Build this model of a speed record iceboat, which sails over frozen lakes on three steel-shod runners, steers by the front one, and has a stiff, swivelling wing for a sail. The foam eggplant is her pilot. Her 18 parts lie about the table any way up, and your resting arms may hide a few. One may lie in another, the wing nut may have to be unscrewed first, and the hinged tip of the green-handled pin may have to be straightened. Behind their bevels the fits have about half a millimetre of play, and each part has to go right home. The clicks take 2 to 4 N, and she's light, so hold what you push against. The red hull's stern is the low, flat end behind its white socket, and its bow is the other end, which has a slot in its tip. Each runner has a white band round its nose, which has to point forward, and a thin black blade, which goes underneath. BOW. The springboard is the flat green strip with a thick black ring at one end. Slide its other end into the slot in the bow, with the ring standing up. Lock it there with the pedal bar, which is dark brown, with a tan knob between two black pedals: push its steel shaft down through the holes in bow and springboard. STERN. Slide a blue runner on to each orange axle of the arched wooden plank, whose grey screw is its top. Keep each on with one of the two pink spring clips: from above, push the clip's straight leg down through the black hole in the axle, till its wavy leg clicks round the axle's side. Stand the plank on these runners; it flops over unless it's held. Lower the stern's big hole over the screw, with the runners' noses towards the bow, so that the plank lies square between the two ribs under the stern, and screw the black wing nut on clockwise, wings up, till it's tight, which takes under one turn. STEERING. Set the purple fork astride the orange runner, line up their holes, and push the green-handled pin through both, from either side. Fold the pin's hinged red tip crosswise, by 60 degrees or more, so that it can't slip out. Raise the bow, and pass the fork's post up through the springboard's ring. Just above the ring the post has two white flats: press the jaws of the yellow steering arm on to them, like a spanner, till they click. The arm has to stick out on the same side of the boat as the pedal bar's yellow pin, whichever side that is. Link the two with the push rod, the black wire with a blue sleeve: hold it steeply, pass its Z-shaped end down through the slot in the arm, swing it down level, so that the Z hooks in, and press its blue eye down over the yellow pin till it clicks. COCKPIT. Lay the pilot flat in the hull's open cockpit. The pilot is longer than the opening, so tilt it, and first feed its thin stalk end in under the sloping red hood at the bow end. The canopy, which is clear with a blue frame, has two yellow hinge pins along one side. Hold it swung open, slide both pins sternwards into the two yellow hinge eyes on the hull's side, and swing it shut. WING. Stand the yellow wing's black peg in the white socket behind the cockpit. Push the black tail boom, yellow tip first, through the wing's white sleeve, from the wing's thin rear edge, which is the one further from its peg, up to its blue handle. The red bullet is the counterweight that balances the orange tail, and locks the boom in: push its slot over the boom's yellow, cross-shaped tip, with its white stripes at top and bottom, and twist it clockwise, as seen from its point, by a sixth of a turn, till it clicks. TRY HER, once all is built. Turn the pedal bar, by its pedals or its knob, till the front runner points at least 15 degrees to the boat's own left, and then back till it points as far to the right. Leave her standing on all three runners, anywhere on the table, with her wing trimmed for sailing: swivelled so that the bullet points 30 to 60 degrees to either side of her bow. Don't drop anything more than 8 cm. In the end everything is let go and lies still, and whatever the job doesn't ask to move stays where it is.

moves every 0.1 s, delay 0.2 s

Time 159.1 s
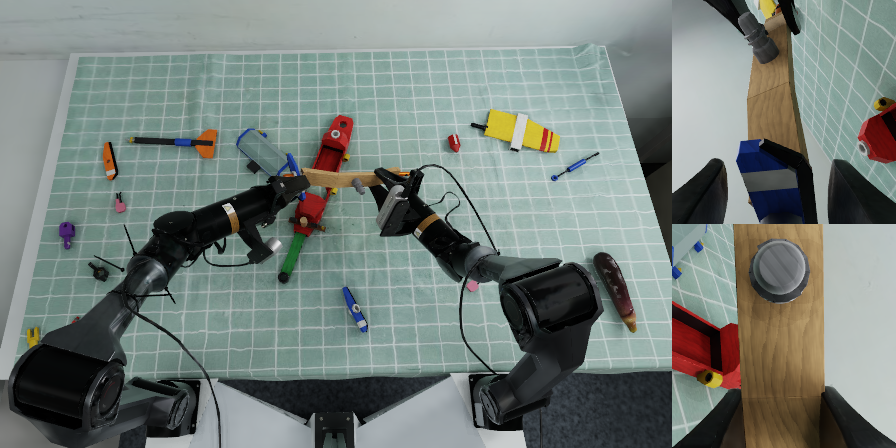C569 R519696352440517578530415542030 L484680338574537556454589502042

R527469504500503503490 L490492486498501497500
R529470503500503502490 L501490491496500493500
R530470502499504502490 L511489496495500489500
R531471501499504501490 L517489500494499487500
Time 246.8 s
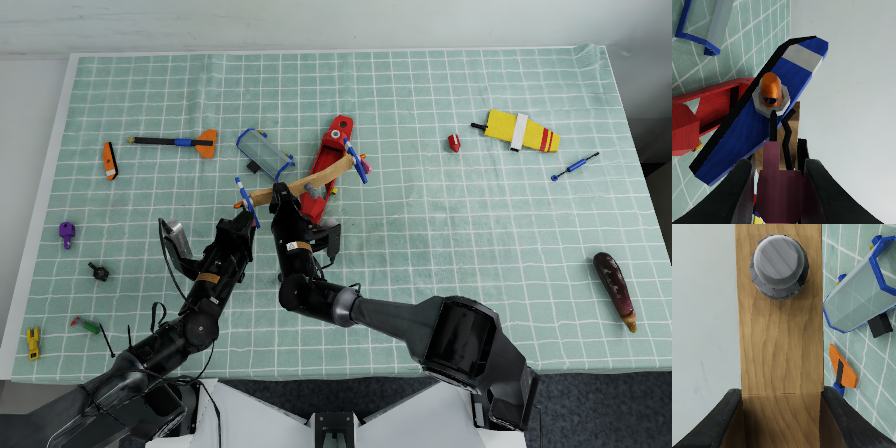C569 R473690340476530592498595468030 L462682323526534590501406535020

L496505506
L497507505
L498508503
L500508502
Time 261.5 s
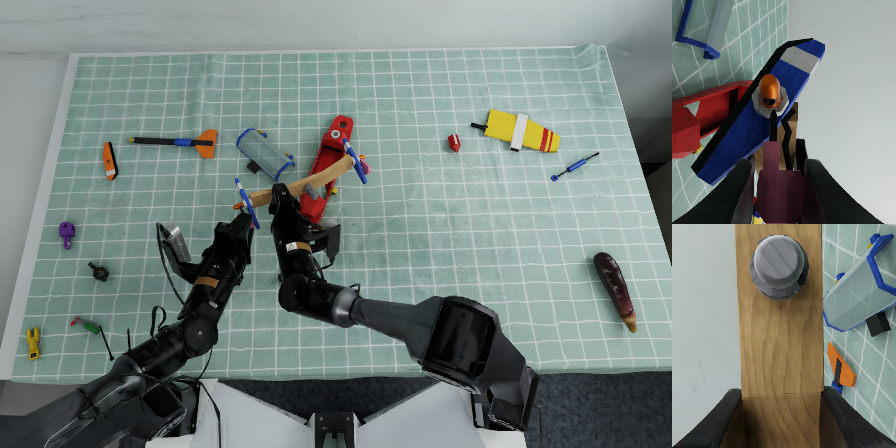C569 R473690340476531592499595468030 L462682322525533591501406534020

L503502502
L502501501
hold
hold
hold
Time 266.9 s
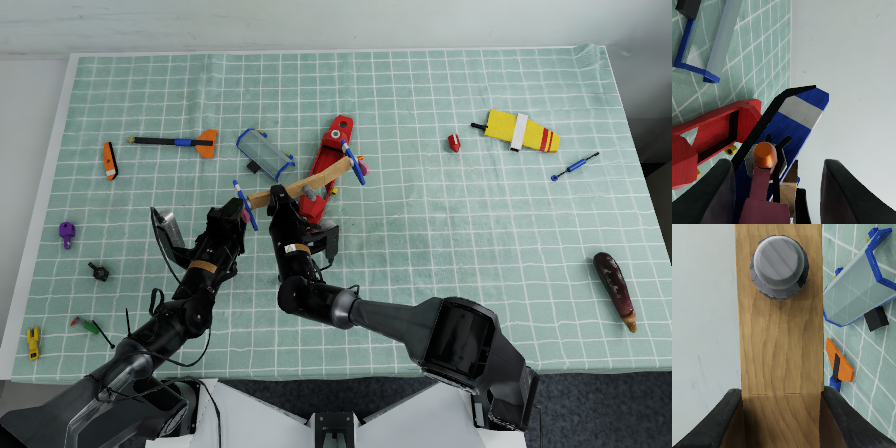C569 R472690339475531592499595468030 L458685329524535591500407536035

R502500502 L502499499
L501498499
hold
hold
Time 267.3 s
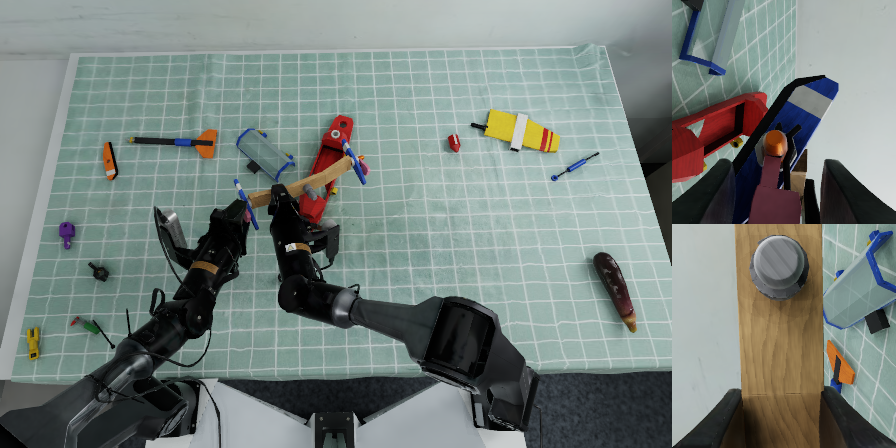C569 R473690340476531592499595468030 L459685328526536590501407537035

hold
hold
hold
hold
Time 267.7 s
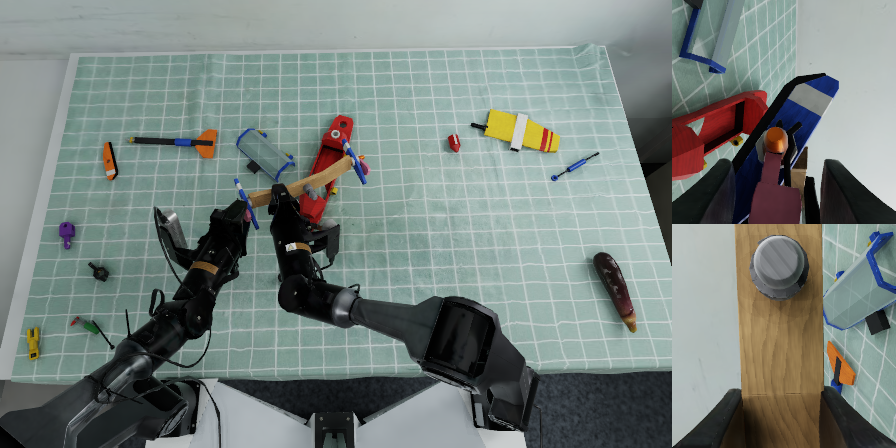C569 R473690340476531592499595468030 L459685328526535590501407537035

hold
L498498496
L497497492
L495494482500501501500
L492495474
L493494477500506507500
L495494484500509512500
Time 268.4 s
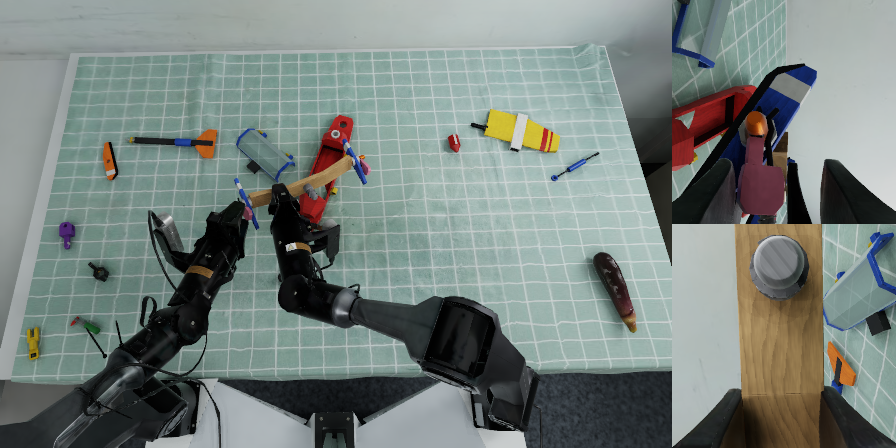C569 R473690340476531592499595468030 L459681325528533590501406534035

L500494495501513517500
L502491503502514519500
L500492511501514520500
L497494515500514521500
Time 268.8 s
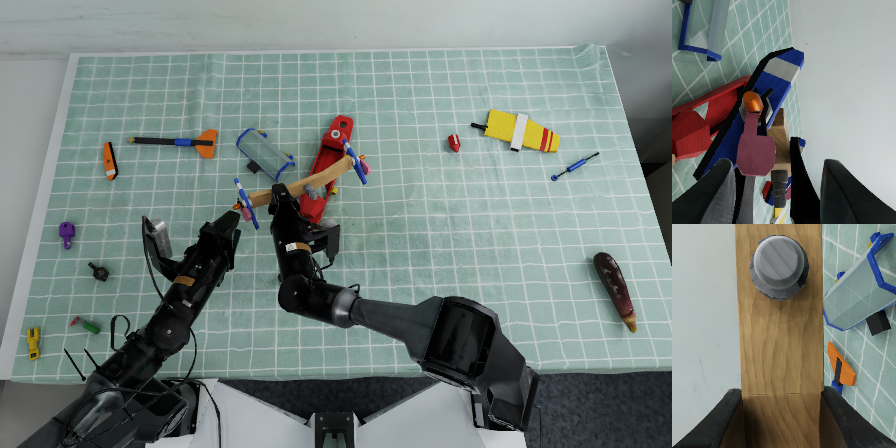C569 R473690340476531592499595468030 L457678321533536587517407532035

L491502518497512522500
L487509519494511523500
L479516519491510522500
L473520519489508522500
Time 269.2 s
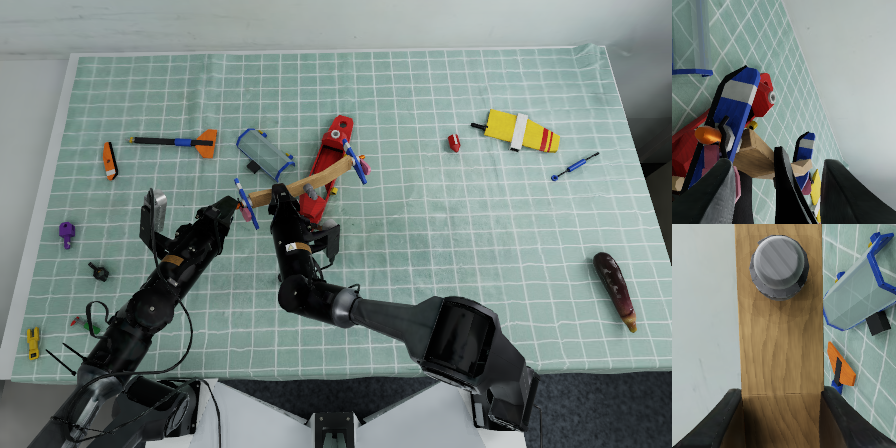C569 R473690340476531592499595468030 L455674326536543583541413528035

L468523517487507520500
L464524514486505519500
L471520509489504514500
L470521506489503511500
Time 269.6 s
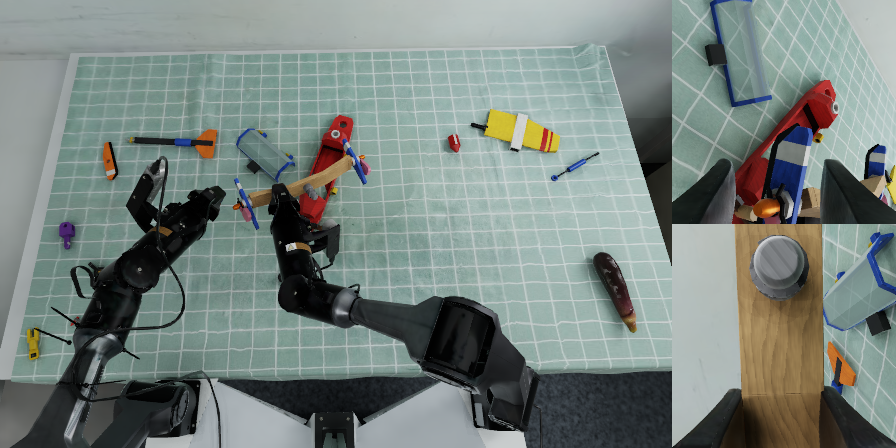C569 R473690340476531592499595468030 L445680332530561573562429534035

L466522505488502511500
L466521504488501510500
L464522501487501510500
L462523499486501510500
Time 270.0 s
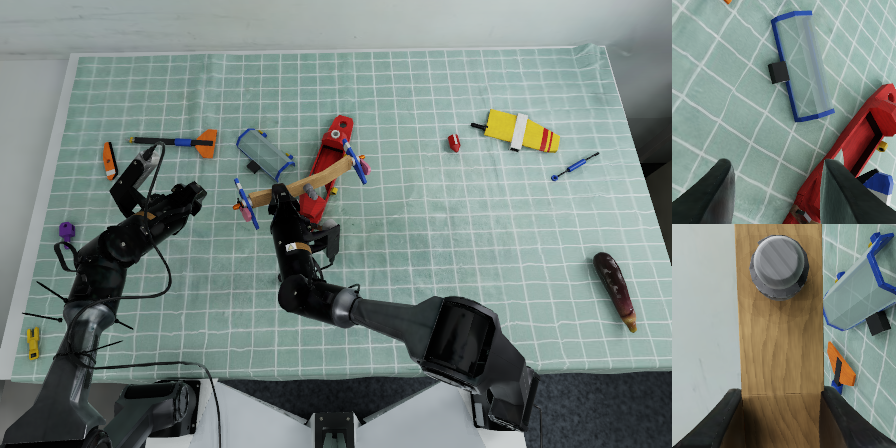C569 R473690340476531592499595468030 L434686334523573565571442540035

L462523498485501509500
L460523495485500508500
L460523492485499507500
L459524490485499507500
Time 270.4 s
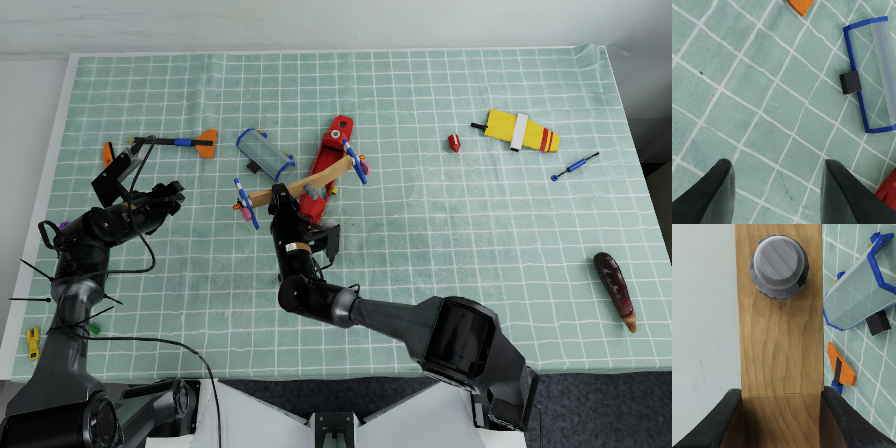C569 R473690340476531592499595468030 L422691333515583553577456547035

L472518493489500504500
L472517491489500503500
L469518488488499503500
L463521486486498504500
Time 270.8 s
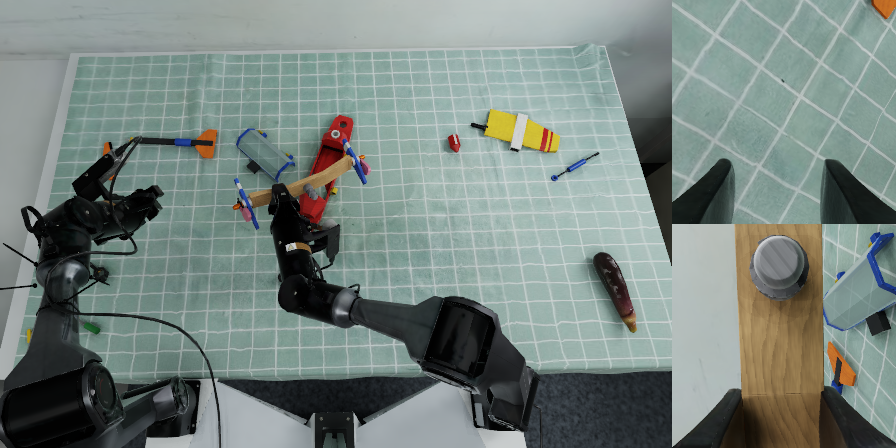C569 R473690340476531592499595468030 L412696331510590543578466552035

L473517489489499503500
L474517487489499502500
L471519484488499502500
L465522481486498502500
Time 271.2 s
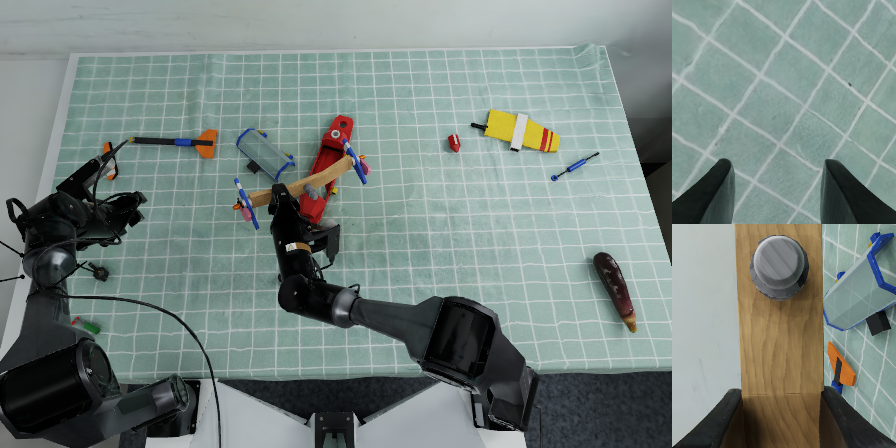C569 R473690340476531592499595468030 L401701327505595532579477557035

L475517485489499501500
L476517483489499501500
L474519480488499500500
L470522477486498500500
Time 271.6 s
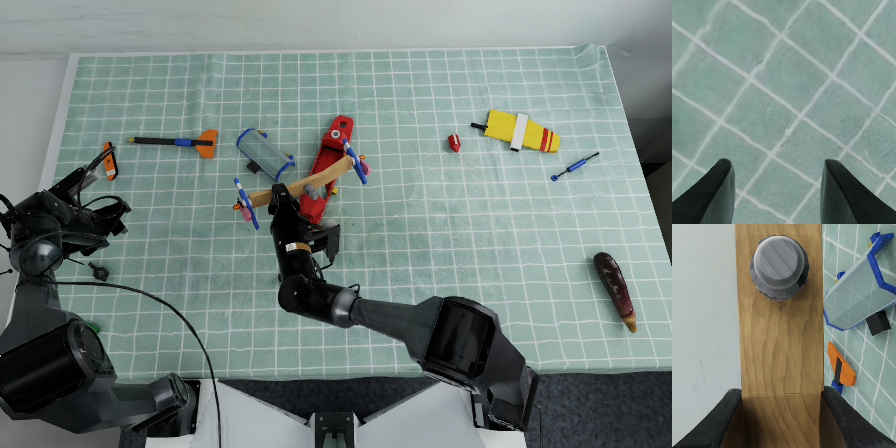C569 R473690340476530592499595468030 L392706322502598520578486561035

L477518481489499500500
L482517483491499500500
L484517484492499499500
L485518485492499499500
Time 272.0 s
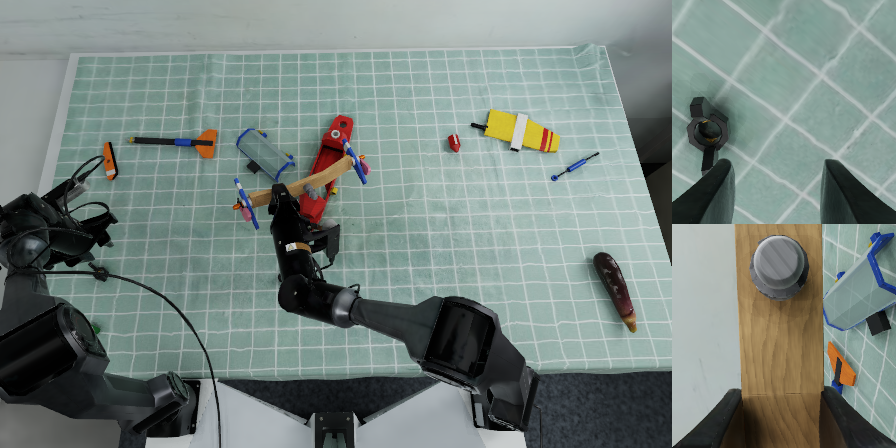C569 R473690340476530592499595468030 L384710316501599510577493563035

L487517486493500499500
L490514488494500499500
L492512490495500498500
L495510492496499498500
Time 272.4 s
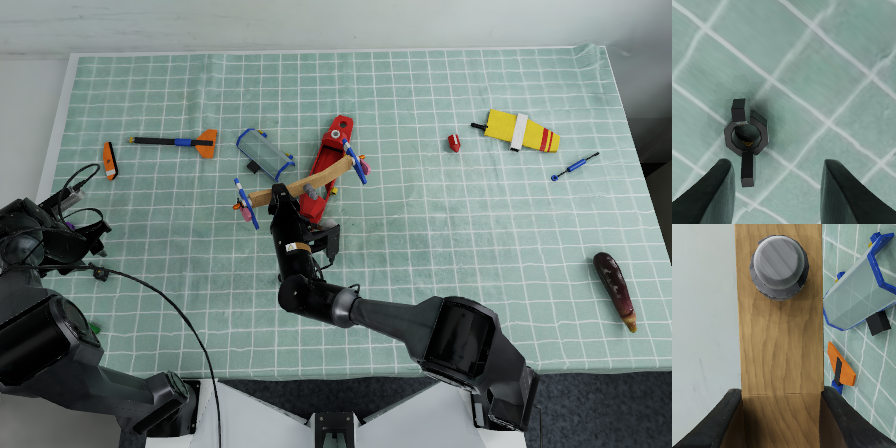C569 R473690340476530592499595468030 L379715312501600504577497564035

L497510494497499499500
L498511495497500499500
L498513495497500499500
L499515495497500498500
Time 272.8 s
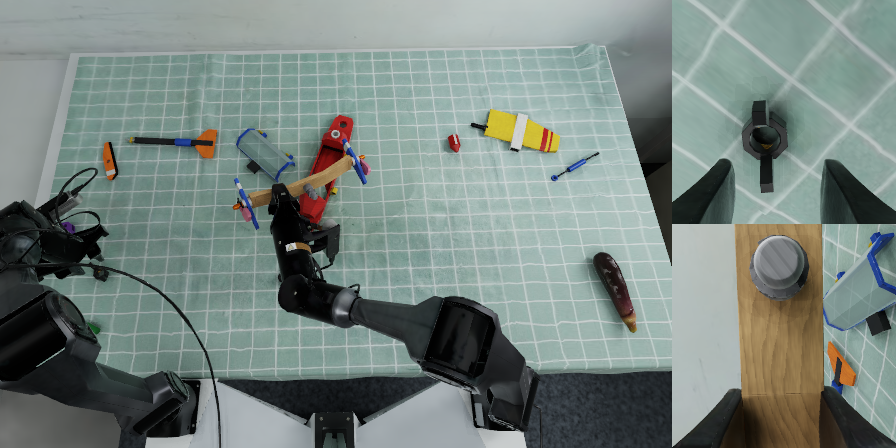C569 R473690340476530592499595468030 L378716311501600502577498564035

L499513495
L499511495
L500509495
L501508495
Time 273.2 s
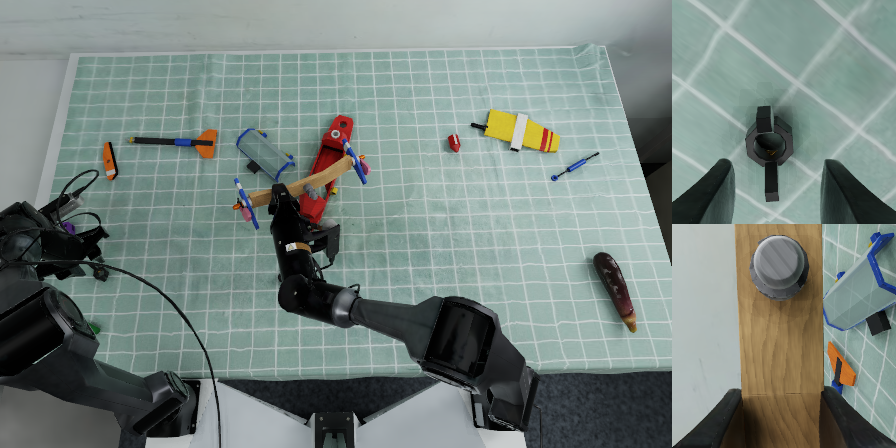C569 R473690340476530592499595468030 L377718311502600500577499564035

L502508495
L502508495
L501507496
L500504498
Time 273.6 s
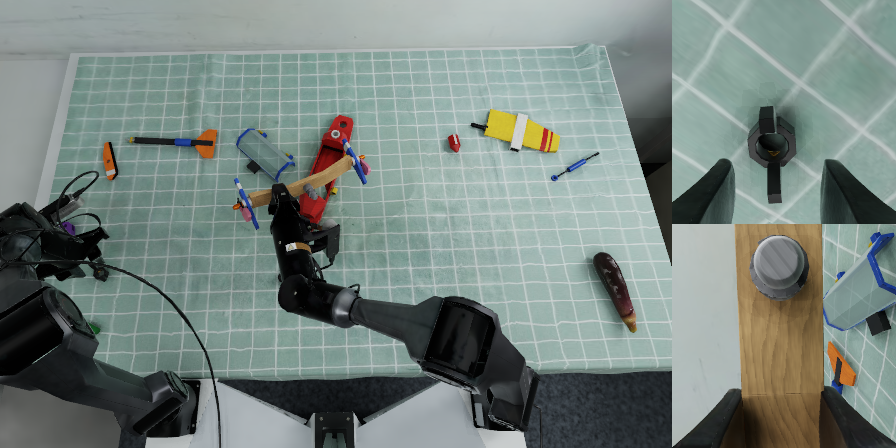C569 R473690340476530592499595468030 L377719310502600499577499564035

hold
hold
hold
hold
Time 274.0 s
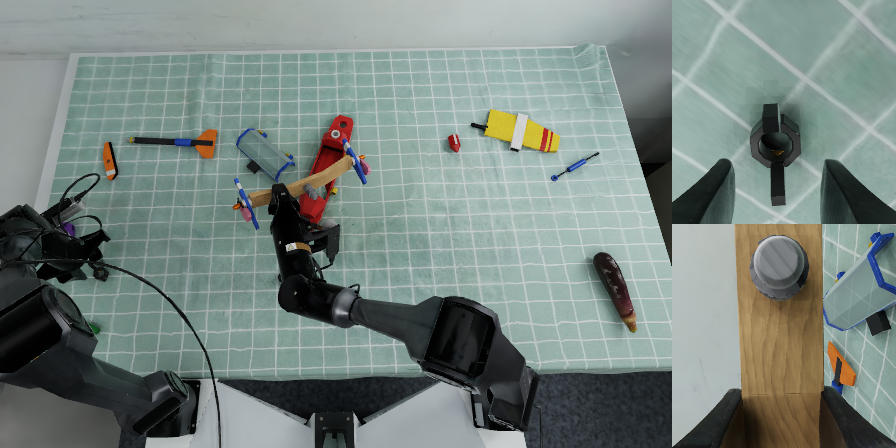C569 R473690340476530592499595468030 L377720309503600499577499564035

L500505500500498501500
L500509499501497501500
L500514499501495501500
L500516499501495501500
L499515500501494501500
L499510500501496501500
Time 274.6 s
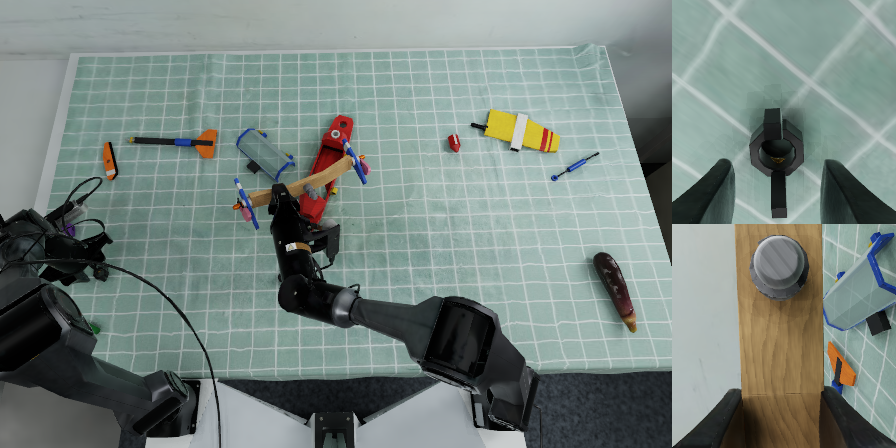C569 R473690340476530592499595468030 L378723309502600499576499565035

L499508501501497501500
L500507501
L500508501
L500507500
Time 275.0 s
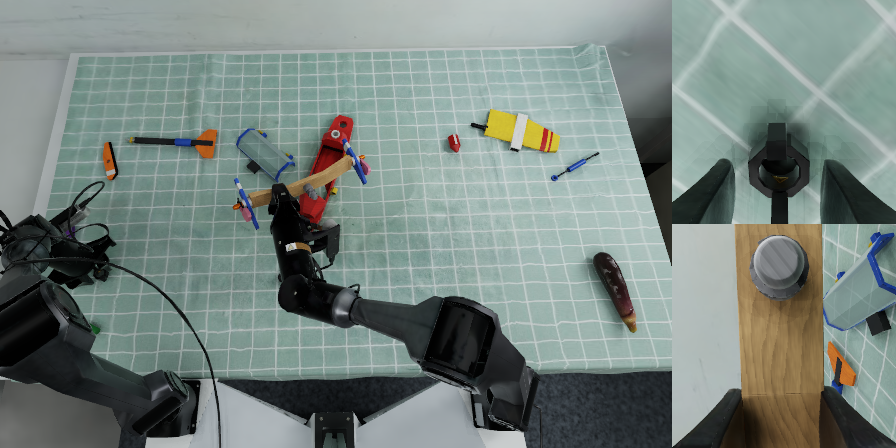C569 R473690340476530592499595468030 L377727309501600500573499568035

L500507501
L500507501
L500504500
L501502500
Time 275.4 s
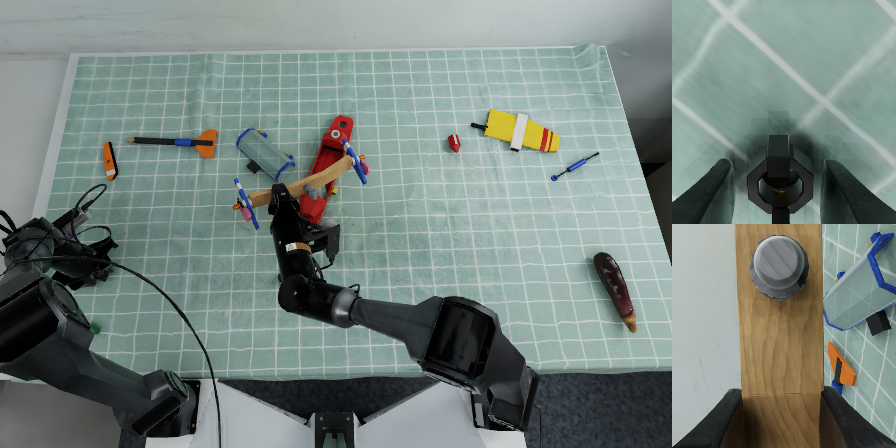C569 R473690340476530592499595468030 L377730309501600500573499568035

hold
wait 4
L500501500500499500478
L500501500500499500478
L501501500500499500488
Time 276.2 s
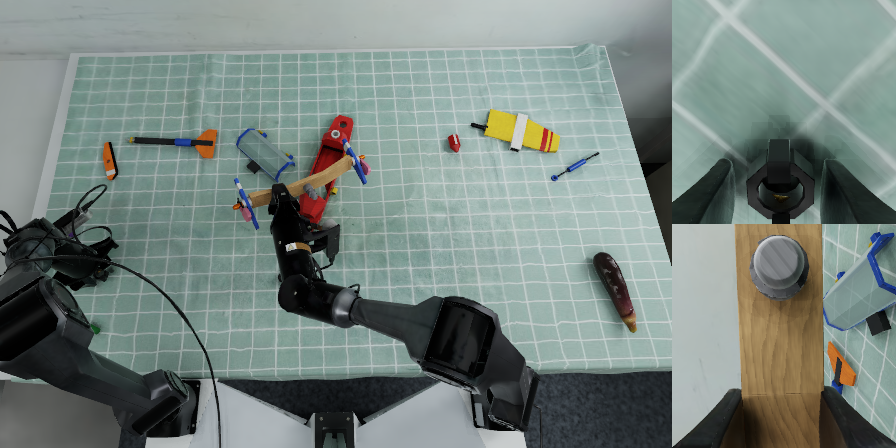C569 R473690340476530592499595468030 L377730309500600501573499569026

L501501499500500500488
L501501499500500499488
hold
hold
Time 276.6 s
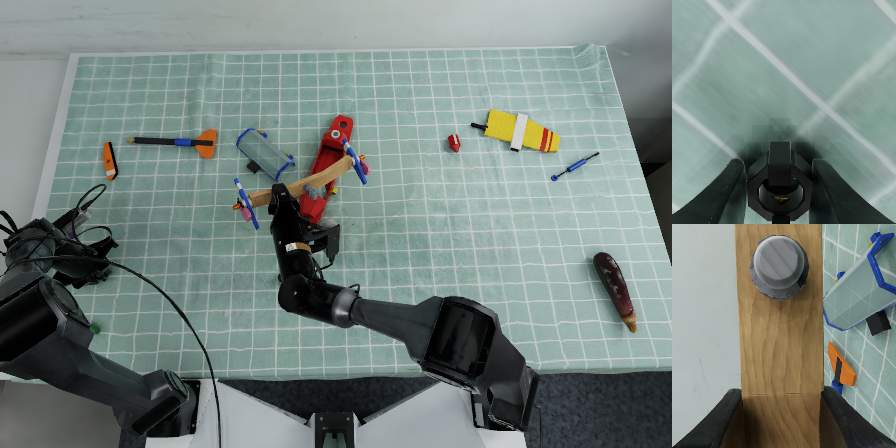C569 R473690340476530592499595468030 L377730309500600501572499569026

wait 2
L500497500
L500493500
L501490500
L500487500
L500488500
L499488501
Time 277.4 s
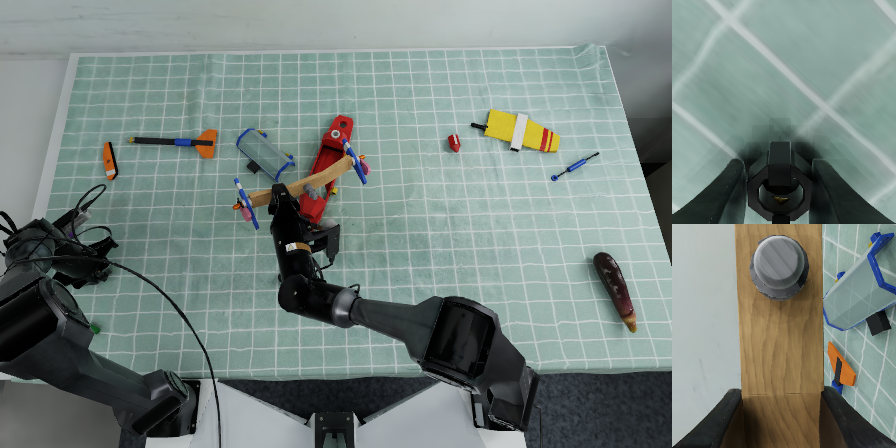C569 R473690340476530592499595468030 L377730308501600500572499569026

L497488504
L497488504
L497488505
L497488505
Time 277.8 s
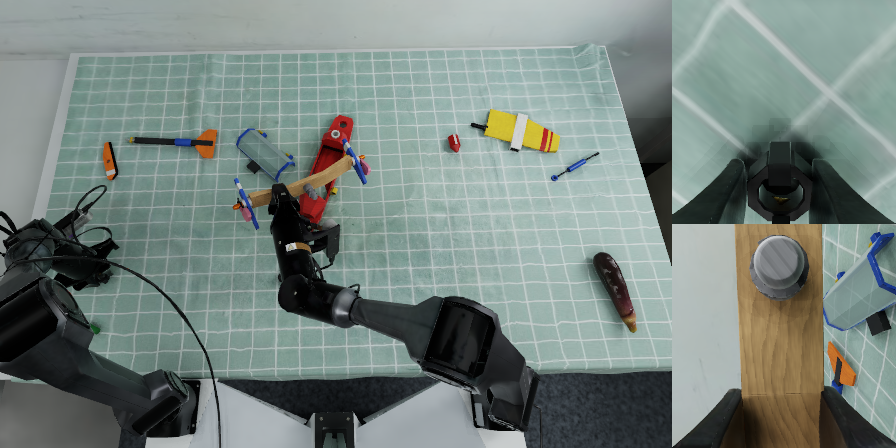C569 R473690340476530592499595468030 L378730308502600499572499569026

L497490505
L497494503
L499497502
hold
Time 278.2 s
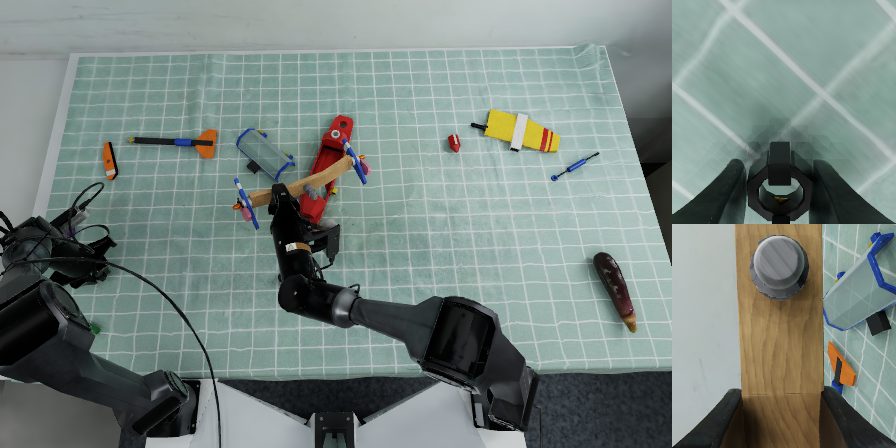C569 R473690340476530592499595468030 L377727309501600500572499569026

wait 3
R508495506500502500490 L510497508500502501490
R517490512501504500490 L521494515500504500490
R526487518501507500490 L531492520500506500490
R532485521500508501490 L536492521499506500490
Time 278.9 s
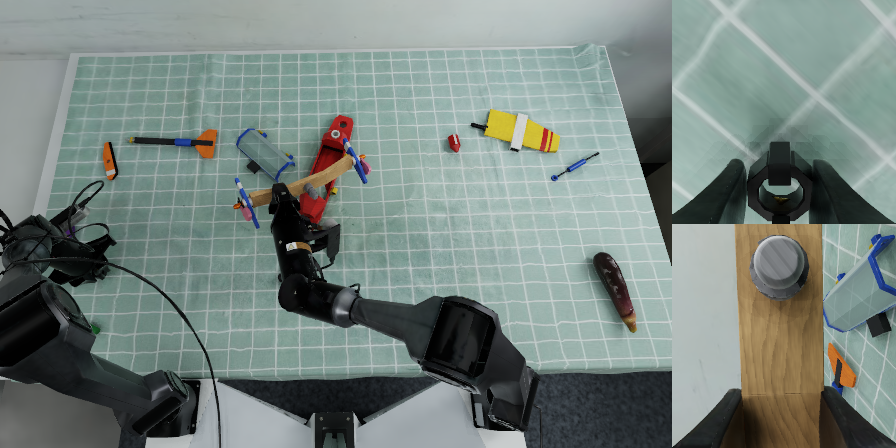C569 R474690341477530592499595469030 L379726310501600501573499568026

R535486521500509500490 L538493520499506500490
R527491515500507500490 L527495514499504500490
R528493513499506500490 L528496512499504501490
R531494514499507500490 L532496512499505501490
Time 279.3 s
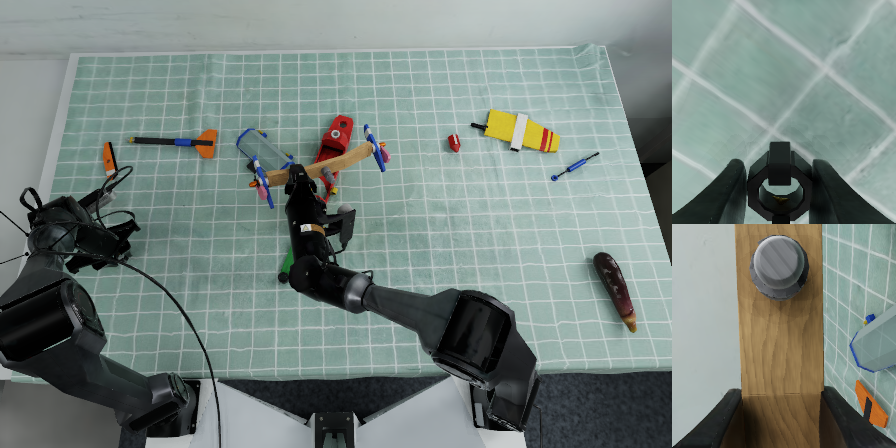C569 R484684349485529595495595470030 L392724318502600501579498562026

R536493516499508500490 L538495513500506501490
R528496512499506500490 L529496510500505500490
R529497510499506499490 L530497508500505500490
R531497511499507499490 L534497507499505500490
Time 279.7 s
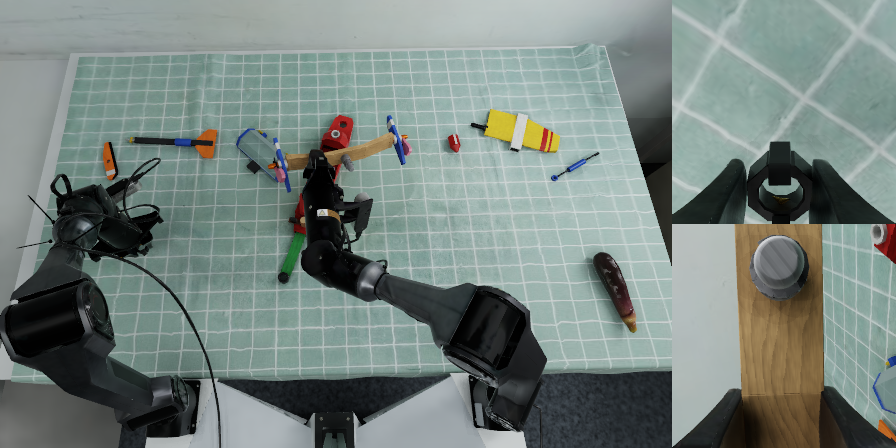C569 R493681354493528596492595471030 L402722322501600500582499557026

R537497513499508499490 L541497508499506501490
R530498510499507500490 L531498506499504501490
R531498509499507500490 L531498504500504501490
R534498508499508500490 L534498502500505501490
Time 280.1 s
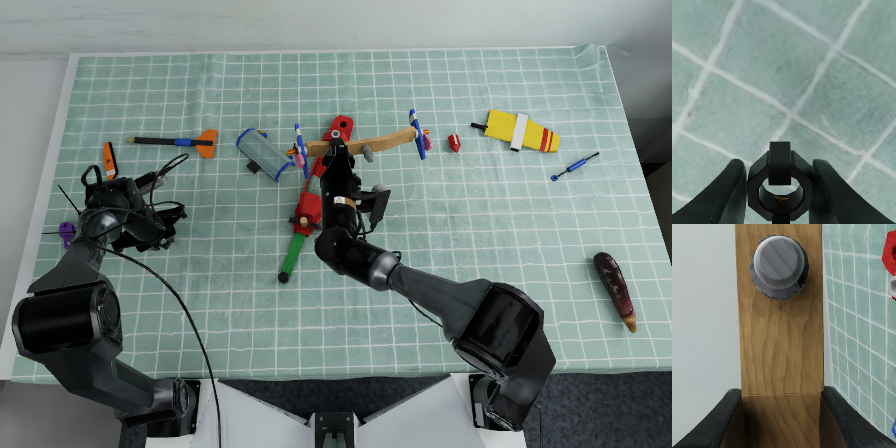C569 R503679359500528596490595472030 L414721325501600500586499551026

R539498510499509500490 L540498502500506501490
R531499507499507499490 L530498501499505500490
R532500506499507499490 L530499499499504500490
R535500506499507500490 L534499497500505501490
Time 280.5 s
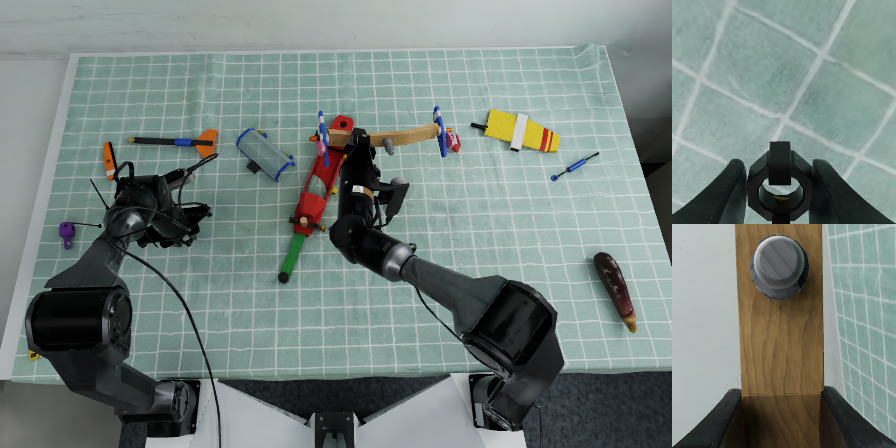C569 R511677362507528596488595473030 L424721325501600500589499546026

R541500507499509500490 L541499496500506501490
R532500505499507500490 L531500496500505501490
R531501503499507500490 L530500494499504501490
R534502502498508500490 L533500492499505501490
